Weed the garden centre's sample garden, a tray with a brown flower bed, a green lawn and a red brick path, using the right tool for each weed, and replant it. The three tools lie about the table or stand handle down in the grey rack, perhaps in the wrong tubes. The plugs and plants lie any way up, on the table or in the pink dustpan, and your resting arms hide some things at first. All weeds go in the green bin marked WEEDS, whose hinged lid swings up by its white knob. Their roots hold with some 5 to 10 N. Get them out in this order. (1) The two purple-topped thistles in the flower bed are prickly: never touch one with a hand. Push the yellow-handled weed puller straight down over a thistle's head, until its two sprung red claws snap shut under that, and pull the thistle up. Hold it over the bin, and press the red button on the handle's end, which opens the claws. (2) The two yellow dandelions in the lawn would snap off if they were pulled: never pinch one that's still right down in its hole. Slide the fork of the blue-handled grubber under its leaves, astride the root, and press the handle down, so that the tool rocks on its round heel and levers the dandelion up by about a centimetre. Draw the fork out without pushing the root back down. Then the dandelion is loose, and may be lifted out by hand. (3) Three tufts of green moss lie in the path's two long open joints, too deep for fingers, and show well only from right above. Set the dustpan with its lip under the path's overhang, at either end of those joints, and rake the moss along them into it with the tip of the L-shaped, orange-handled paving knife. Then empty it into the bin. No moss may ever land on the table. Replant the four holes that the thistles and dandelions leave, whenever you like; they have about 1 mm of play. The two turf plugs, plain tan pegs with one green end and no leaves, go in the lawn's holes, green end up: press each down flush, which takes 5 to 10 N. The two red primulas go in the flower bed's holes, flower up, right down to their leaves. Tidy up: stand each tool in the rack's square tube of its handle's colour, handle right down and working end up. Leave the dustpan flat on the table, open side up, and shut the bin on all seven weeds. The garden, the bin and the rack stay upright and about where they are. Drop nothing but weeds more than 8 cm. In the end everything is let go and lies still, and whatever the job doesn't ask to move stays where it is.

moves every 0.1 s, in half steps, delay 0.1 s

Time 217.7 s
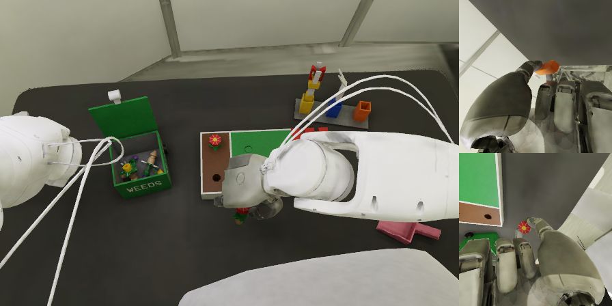C564 R505658300507600505588496452022e595581272 L393659334492590542402502478016e438559263

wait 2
R493510519507502495490e485510506
R475534565527512481490e445534519
R453550601546522470490e404560526
R436544603555524469490e383574519
R435524578550522476490e391570504
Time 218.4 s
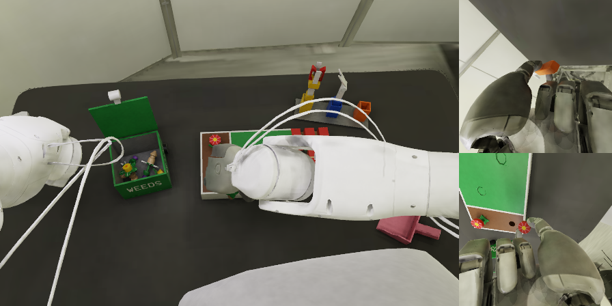C564 R497666320528590532579497439022e583589275 L393659334492590542402502478016e438559263

R454508540532516486490e426546496
R480504512511506493490e470518498
R496502501
hold
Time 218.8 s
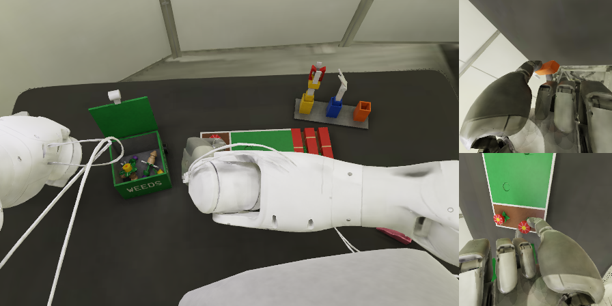C564 R491667325537583542574501433022e571597275 L393659334492590542402502478016e438559263

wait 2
R498502500
R498506500502496500490
R498508500
R500504500
R500504500500498498490
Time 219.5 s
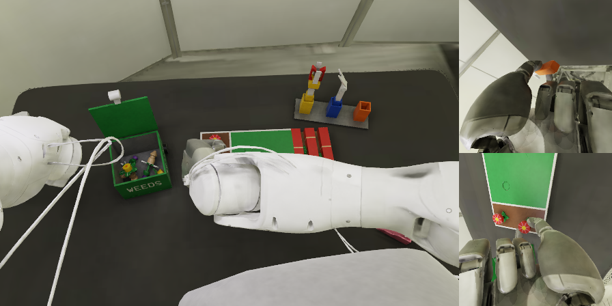C564 R491668325536583543575502434022e571597275 L393659334492590542402502478016e438559263

R498506500502496498490
R498508500
R498504500
R498504500e496490501
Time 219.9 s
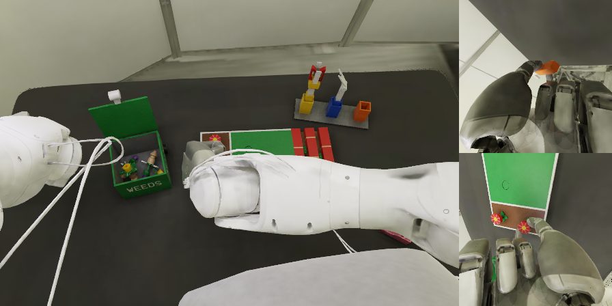C564 R491670325536582545577502436022e570597275 L393659334492590542402502478016e438559263

R500506500e496492501
R500506502
R500508502
R498508500
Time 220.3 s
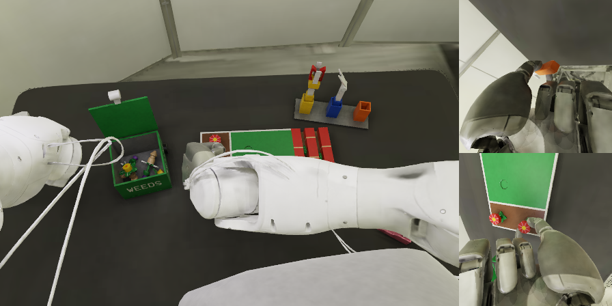C564 R491671325536582544577501436022e570597275 L393659334492590542402502478016e438559263

R500500500
R500500500
hold
hold
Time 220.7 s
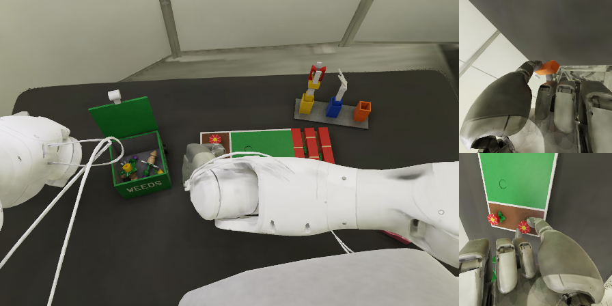C564 R491671325536582545577502436022e569597275 L393659334492590542402502478016e438559263

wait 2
R500504500
R500506500
R500506500
R500508500
R500508500
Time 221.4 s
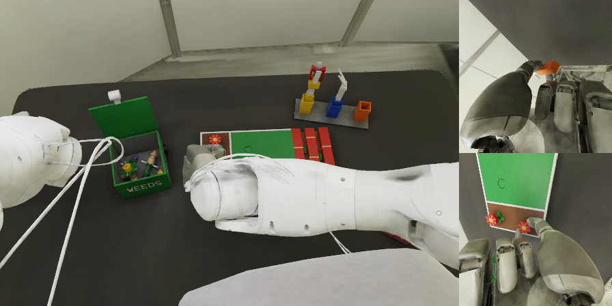C564 R491673325536582545577502436022e569598275 L393659334492590542402502478016e438559263

R500506500
R500500500
hold
R500500498
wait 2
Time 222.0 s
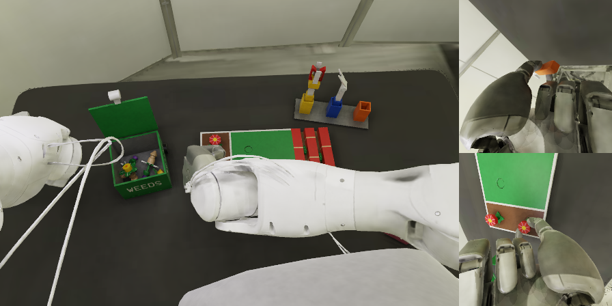C564 R491673325536582545577502436022e569598275 L393659334492590542402502478016e438559263

hold
R500500500500500500521
R500500500500500500521
R500500500500500500516
hold
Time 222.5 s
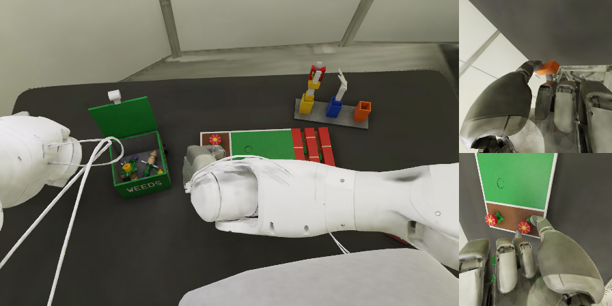C564 R491673325536582545577502436037e569598275 L393659334492590542402502478016e438559263

hold
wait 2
R504478501
R506456501
R522440501
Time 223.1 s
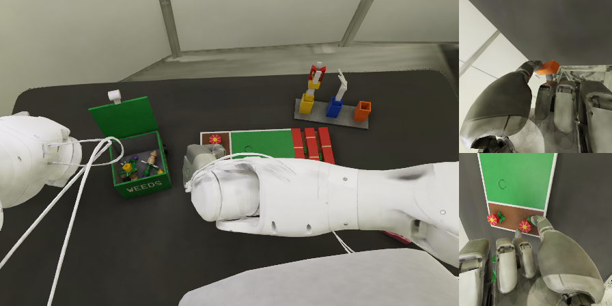C564 R492669325536582545577502436037e572595276 L393659334492590542402502478016e438559263

R538434499
R534446500
R526458499
R514480500
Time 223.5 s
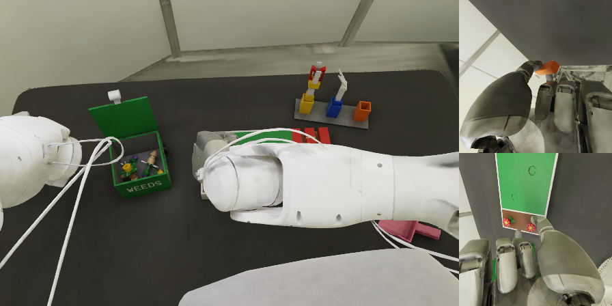C564 R498657324536582545577502436037e578589276 L393659334492590542402502478016e438559263

R504496501
R500500498
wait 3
R506502501498502498500e502496500
R522510501496504497500e508490499
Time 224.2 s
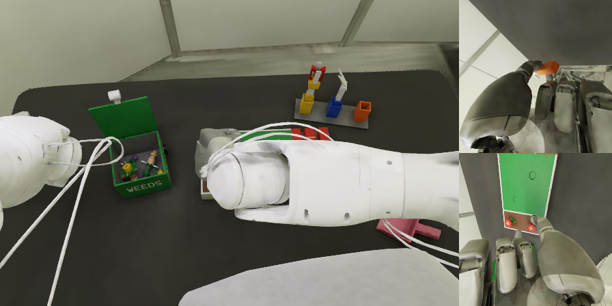C564 R500657324537582544576501435037e581586276 L393659334492590542402502478016e438559263

R546520502493506495500e518480498
R570526503487508494500e529468498
R592530504485514494500e535460495
R613530503483520494500e542454489
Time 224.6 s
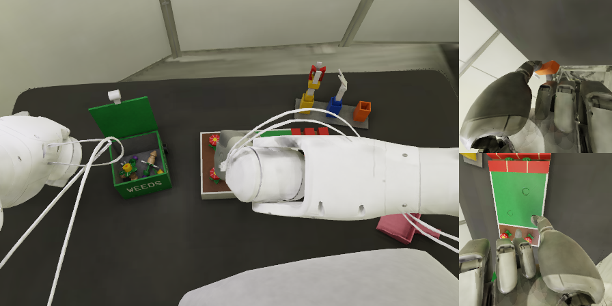C564 R514663324543584534571492430037e586581275 L393659334492590542402502478016e438559263

R631528501480526495500e546450486
R646524497478536499500e551446478
R655516490480542501500e554444473
R660510483481548506500e557444465
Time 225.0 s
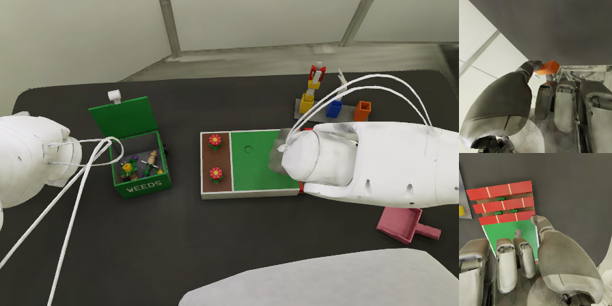C564 R546669323549587507551478417037e596570271 L393659334492590542402502478016e438559263

R656504476483556510500e558448459
R649498469486562514500e558452455
R640494464489564519500e557456449
R624494460491566521500e553462446
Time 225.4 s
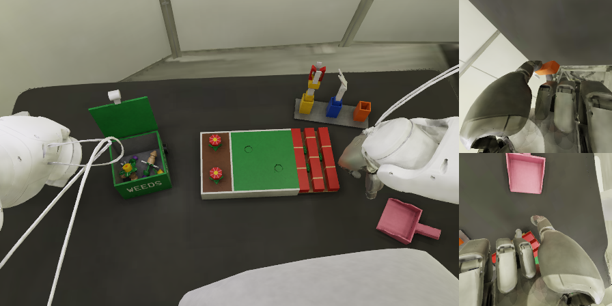C564 R579669315536590476513470405037e609560261 L393659334492590542402502478016e438559263

R610494458495566522500e549470448
R594494458497564522500e547476448
R580496462499560520500e541484449
R567500464502554518500e536488454
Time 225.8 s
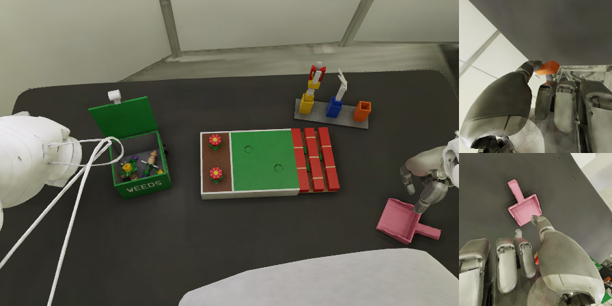C564 R602669304501593463468465412037e619554250 L393659334492590542402502478016e438559263

R553502469502546516500e530492459
R538502475502538514500e523496467
R524500483503528510500e517498476
R513500492501516506500e510500487
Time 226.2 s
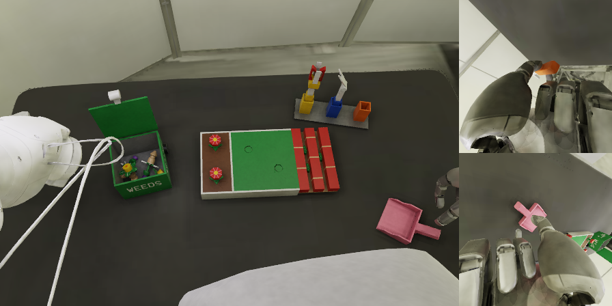C564 R610670298484593466450462422037e624553244 L393659334492590542402502478016e438559263

R506500497500506502500e503500496
hold
hold
hold
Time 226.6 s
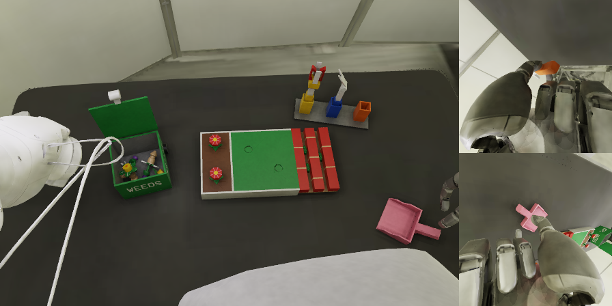C564 R610670298483592466449462423037e624553243 L393659334492590542402502478016e438559263

hold
R498512498
R497522494
R495526489
R495526491
R497522494
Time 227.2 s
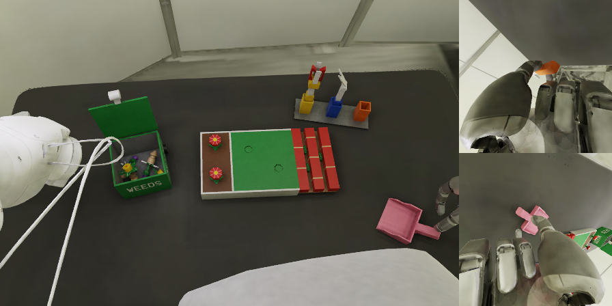C564 R609675296482592466449462423037e625555244 L393659334492590542402502478016e438559263

R499522492
R497524492
R495526491
R499516494
